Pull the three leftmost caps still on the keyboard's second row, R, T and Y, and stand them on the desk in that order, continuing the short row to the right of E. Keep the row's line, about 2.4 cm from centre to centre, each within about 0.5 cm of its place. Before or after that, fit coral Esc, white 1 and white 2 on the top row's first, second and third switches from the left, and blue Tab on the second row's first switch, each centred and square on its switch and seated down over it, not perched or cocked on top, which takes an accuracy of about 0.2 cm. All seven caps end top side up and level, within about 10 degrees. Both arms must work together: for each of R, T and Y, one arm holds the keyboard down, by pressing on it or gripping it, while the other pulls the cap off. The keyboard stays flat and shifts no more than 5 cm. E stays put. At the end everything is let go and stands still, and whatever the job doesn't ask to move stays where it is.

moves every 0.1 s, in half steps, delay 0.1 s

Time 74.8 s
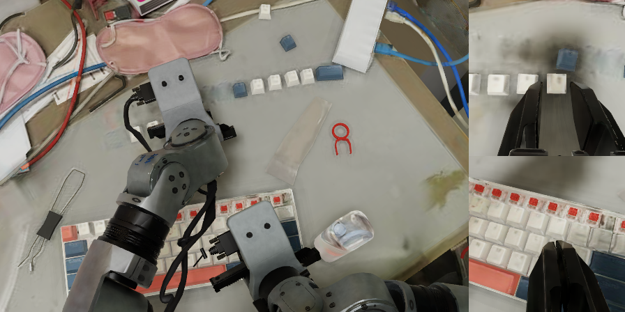C574 R502675278463572559589509544000e564643250 L486680318490581557595491530023e471634253

R504508495 L503482499
R504508495 L503478499
R506508496 L502474501
R506506496 L498470489499502497493
R504506495 L496468477499504497493
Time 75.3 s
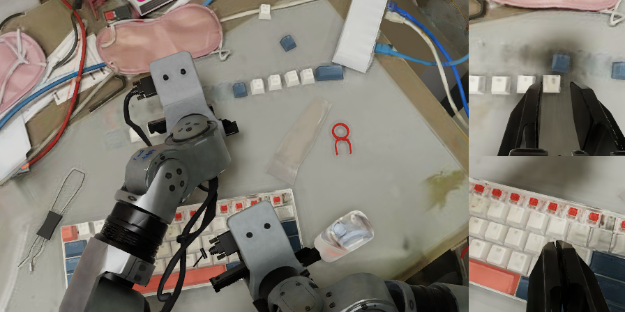C574 R502675278463572559589509544000e564643250 L485675317489581558595492530018e468636251

R506508496 L493468450500506496500
R506508496 L491468433500508494500
R506508496 L483470408500510494500
R506508496 L485468395503512492500
R506508496 L480478386502512494500
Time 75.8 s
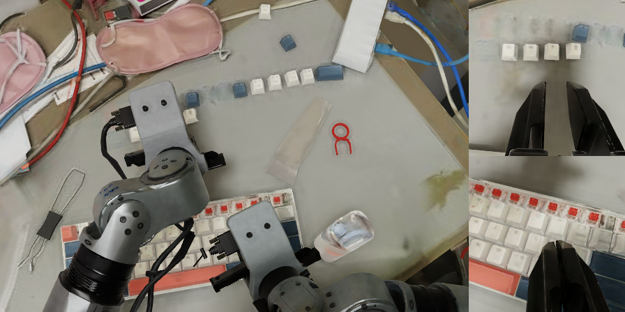C574 R502675278463572559589509544000e564643250 L481671301492582556596491527017e460642241

R506508496 L481482389505512493500
R506506496 L484490405504512495500
R506508496 L485496418504510495500
R506508496 L492504442504510495500
R506508496 L492510457501508496500
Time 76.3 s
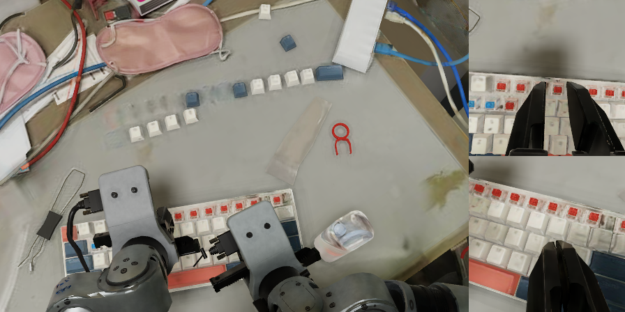C574 R502675278463572559589509544000e564643250 L476670280499582558597488519017e452648225

R504508495 L497506480
R504508495 L497504490
R506508496 L498504495
R506506496 L498504495
R506506496 L496506494
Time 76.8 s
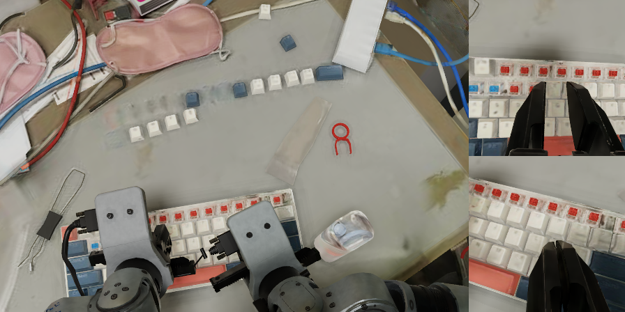C574 R502675278463572559589509544000e564643250 L477671278501581559598486517017e451648220

R506508496 L496506494
R506508496 L497504497
R506508496
R506508496
R506508496
R506508496
R506508496
R506508496
R504508495 L501506498
R504508495 L501512496
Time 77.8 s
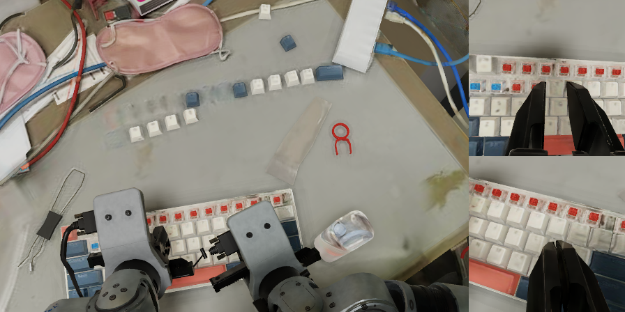C574 R502675278463572559589509544000e564643250 L476671277501582558598486517017e451648219

R506506496 L501512496
R506506496 L503510499
R504506495 L502510501
R506508496 L502512501
R506508496 L504512500
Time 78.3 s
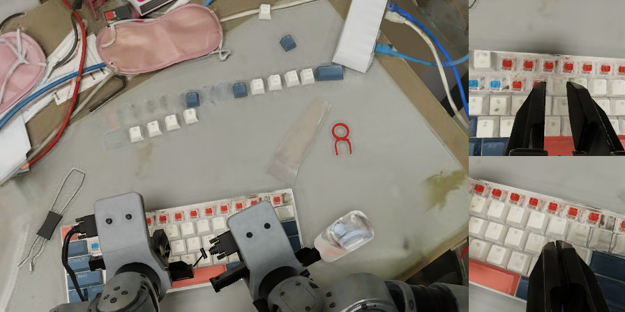C574 R502675278463572559589509544000e564643250 L476674277501582558597486518017e451648218

R504508495 L504510500
R506508496 L504506500
R506508496 L503506499
R504506495 L503506499
R506508496
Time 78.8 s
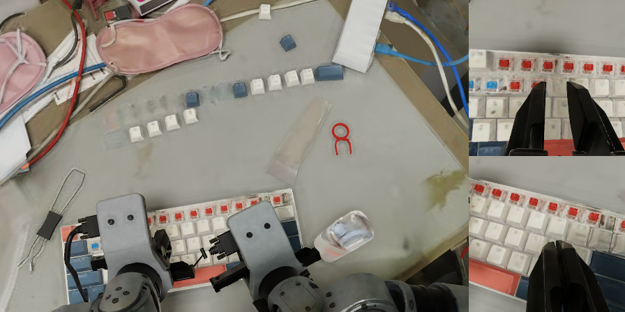C574 R502675278463572559589509544000e564643250 L476675277501581558598486517016e452649218

R506508496
R504508495
R506508496
R506506496
R506506496
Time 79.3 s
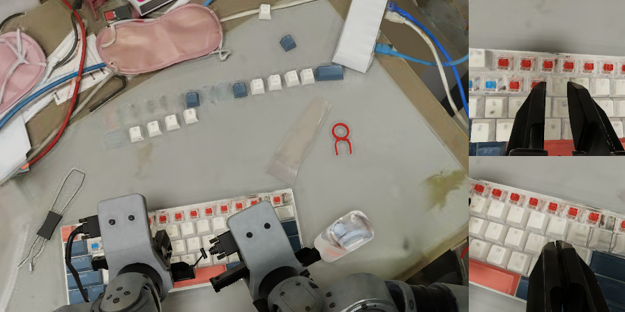C574 R502675278463572559589509544000e564643250 L476675277501581558598486517016e452649218

R506508496
R506508496
R506508496
R506508496
R506508496 L500498500500500500489
R506508496 L500498500500500500489
R506508496 L500498500501500498492
R506508496 L500498500500500500492
R506506496 L500498500500500500492
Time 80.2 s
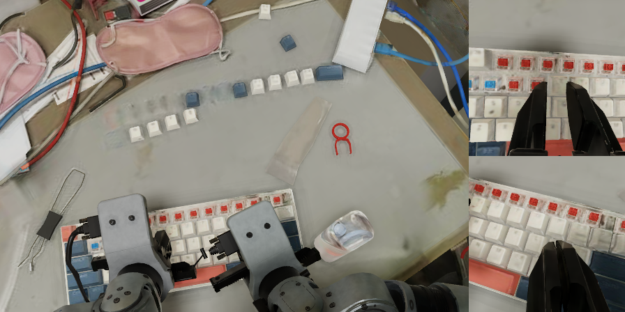C574 R502675278463572559589509544000e564643250 L476675277501581558598486517015e452649218

R506506496
R506508496
R506508496 L500494500
R506508496 L500492500
R506508496 L500484500
R505508493 L499478502
R506508496 L499470502509500499490
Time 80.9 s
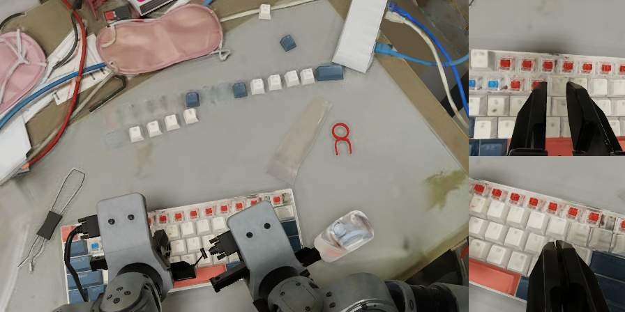C574 R502675278463572559589509544000e564643250 L476673277500581558598487518015e452648219

R506508496 L501464503517500500490
R506508496 L504462512513498500490
R506508496 L508464524506496500490
R504508495 L518470543
R506508496 L527480553494498498490
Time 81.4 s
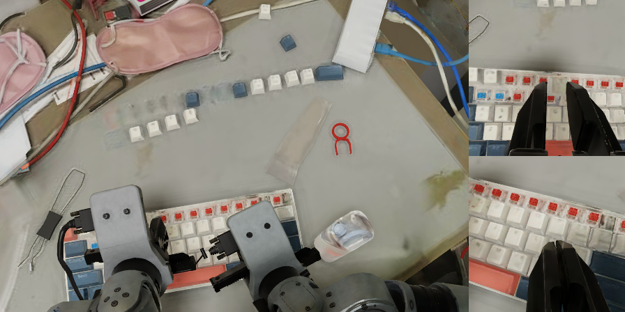C574 R502675278463572559589509544000e564643250 L478664283498576565597487518015e453647226

R506506496 L532490565494498498490e517478576
R504506495 L533502567492496497490e521476571
R506508496 L528508562492496499490
R506508496 L530514564494496498490
R504508495 L526516569496496500490
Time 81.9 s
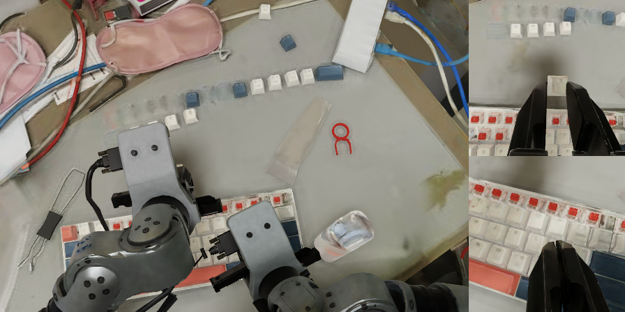C574 R502675278463572559589509544000e564643250 L484663296498578562597486520015e457643239

R506508496 L523518566496496500490
R506508496 L523524566497496501490
R506506496 L521530563497496501490
R506506496 L517530557
R506508496 L507522539
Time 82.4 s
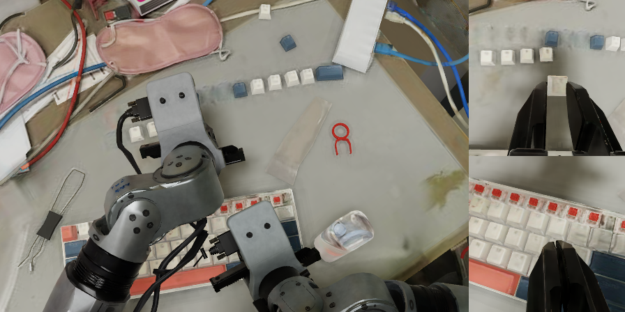C574 R502675278463572559589509544000e564643250 L489667310497580560596486522015e464638248

R506508496 L506522530499496502490
R506508496 L509518527
R506508496 L509518527
R506508496 L506514524
R506508496 L506510519
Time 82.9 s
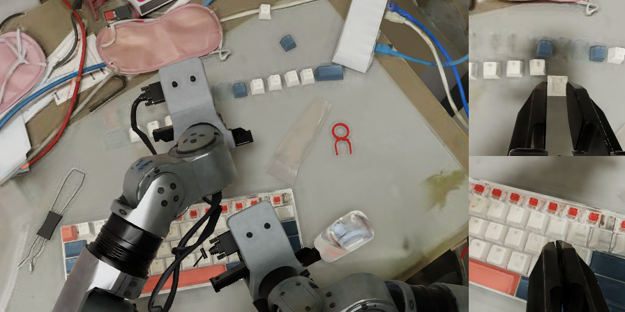C574 R502675278463572559589509544000e564643250 L491673315496581559596487525015e468635251

R506508496 L503504514502500501490
R506508496 L504504512
R506508496 L506504513
R506508496 L506506513502500501490
R504506495 L505506515
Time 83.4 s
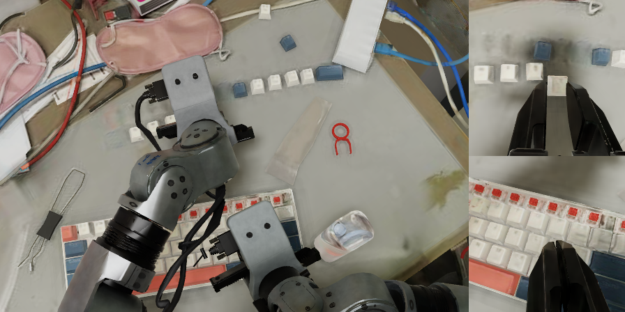C574 R502675278463572559589509544000e564643250 L491676316496581558596487526015e470634252

R504506495 L504502512
R506508496 L503496510
R504508495 L502492507
R504508495 L504492506
R506506496 L504492506
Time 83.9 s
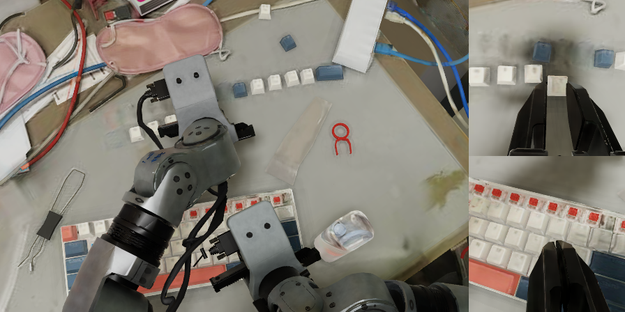C574 R502675278463572559589509544000e564643250 L491677317495581558596487526015e471634253

R506506496 L504492508
R506508496 L504492506
R506508496 L503494503
R506508496
R506508496
R506508496
R506508496
R506508496
R506508496 L497508508
R506508496 L492518516
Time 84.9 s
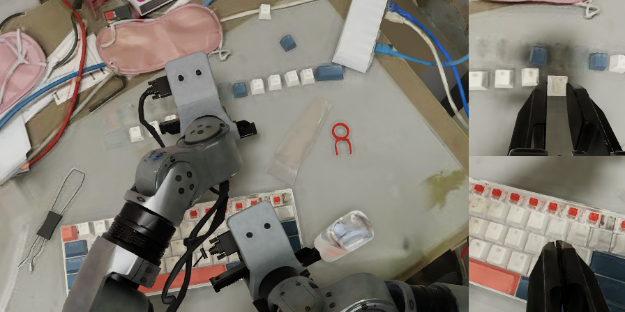C574 R502675278463572559589509544000e564643250 L492676319496580560596487525015e472633253

R506508496 L489524513
R506506496 L490524505
R504506495 L494520500
R506508496 L496516500
R506508496 L496514500
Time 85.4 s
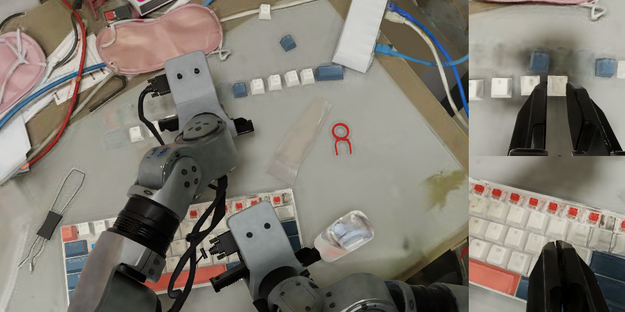C574 R502675278463572559589509544000e564643250 L491679320496580559596487525015e473632254

R504508495 L496514499
R506508496 L496508500
R506508496 L497504501
R504506495 L498504499500498500514
R506506496 L500500500500498500508
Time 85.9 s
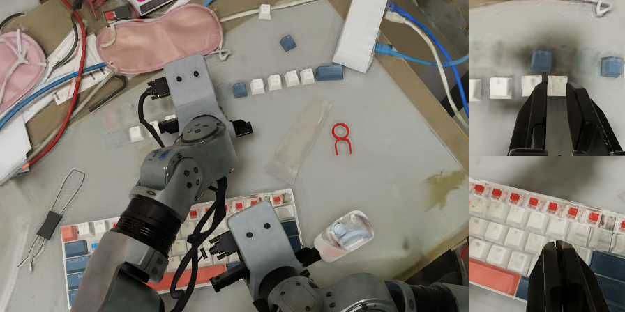C574 R502675278463572559589509544000e564643250 L491681320495580559596487526020e474632254

R506508496 L500500500500500500505
R504508495 L503500499
R506508496 L503496499
R506508496 L500490500
R504506495 L502484501
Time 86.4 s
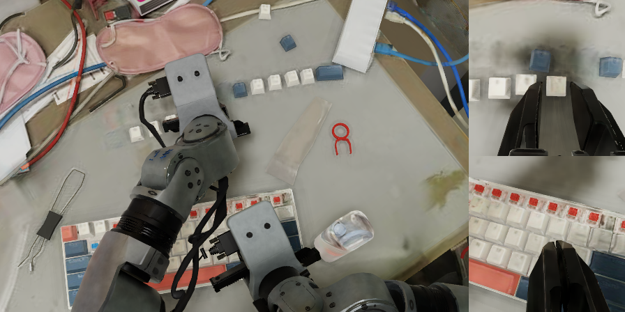C574 R502675278463572559589509544000e564643250 L491680320495580560596487525023e474632254

R506508496 L502480501
R506508496 L500476500
R504506495 L502474501
R506506496 L500468489500500496493
R506508496 L496466477500500496493
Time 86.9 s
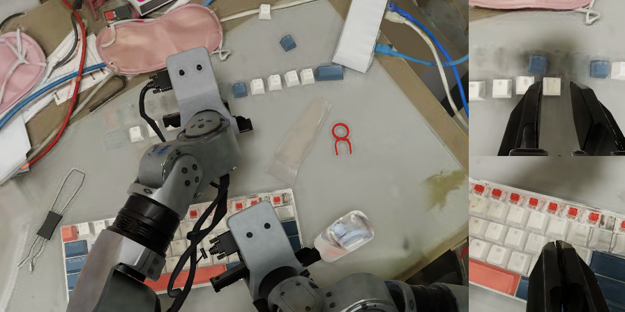C574 R502675278463572559589509544000e564643250 L491675319494580560596488525018e470634252

R504508495 L491464450500504496500
R506508496 L489464432500506496500
R506508496 L481466406500508494500
R504506495 L481468391503508492500
R506508496 L479474384503508492500
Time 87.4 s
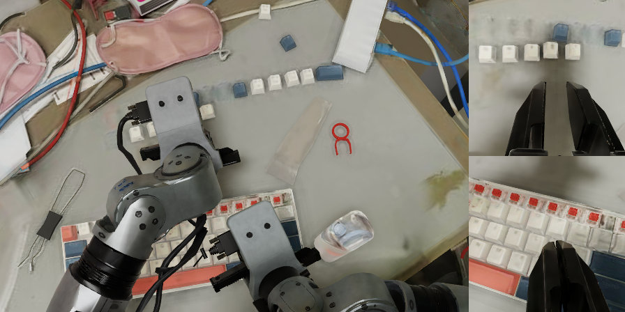C574 R502675278463572559589509544000e564643250 L486671303496582558596488523017e462641243

R506508496 L480478386505508493500
R504506495 L481488401504508495500
R506506496 L484496415504506495500
R506508496 L490502441502506494500
R504508495 L491508456501504496500
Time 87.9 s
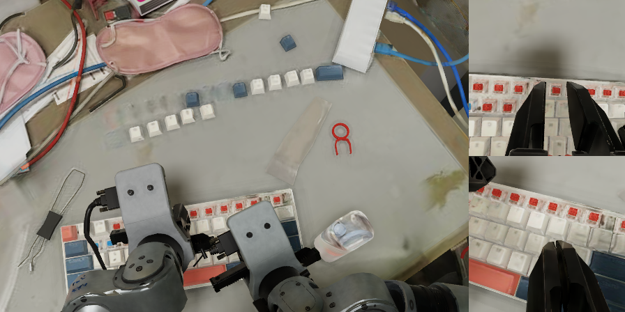C574 R502675278463572559589509544000e564643250 L481671281501581559597485519017e454648226

R506508496 L496506477
R506508496 L498502489
R506506496 L495500496
R506508496 L495502496
R506508496 L495504496
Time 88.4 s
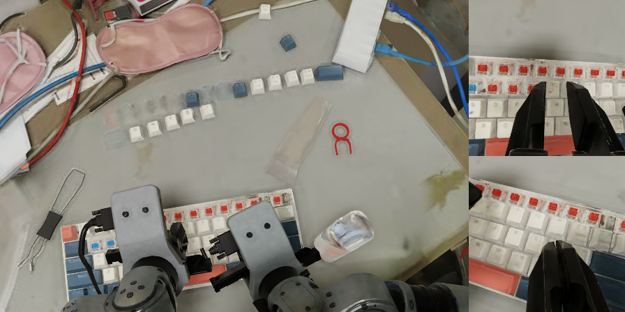C574 R502675278463572559589509544000e564643250 L481671279504580559597483516017e452648222

R506508496 L495504496
R506508496 L497504497
R506508496 L499504497
R506506496
R506506496
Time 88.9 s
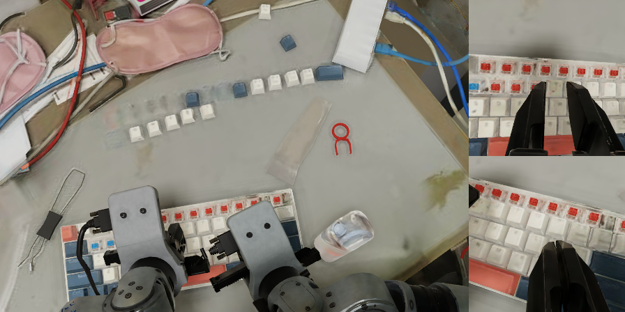C574 R502675278463572559589509544000e564643250 L481671278504581559597483517017e452648221

R506508496
R506508496
R506508496
R506508496 L501506498
R506508496 L501512496
R506508496 L501512498
R506508496 L501510498
R506508496 L503510499
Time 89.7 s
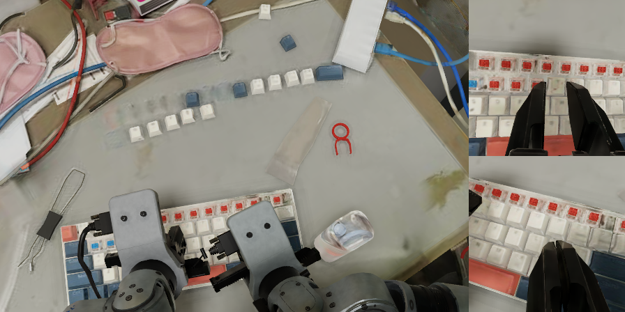C574 R502675278463572559589509544000e564643250 L481673278504581559597483517017e452649220

R506508496 L503512499
R506506496 L500512500
R506506496 L502510501
R506508496 L502506501
R506508496 L502504501
